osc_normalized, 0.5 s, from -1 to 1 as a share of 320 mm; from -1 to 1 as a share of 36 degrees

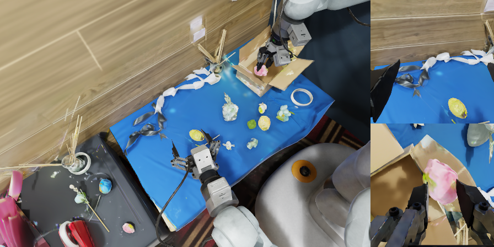R 491 -79 190, 8 10 -99, 39 91 13, 29. L 421 341 277, 93 -24 -27, -25 -97 -1, 92. Camera 192 471 897, 38 -22 -90, -61 -79 -6

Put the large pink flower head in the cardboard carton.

[0.075, -0.169, -0.119, 0.006, -0.004, -0.247, 1.00, 0.000, 0.000, 0.000, 0.000, 0.000, 0.000, -1.00]
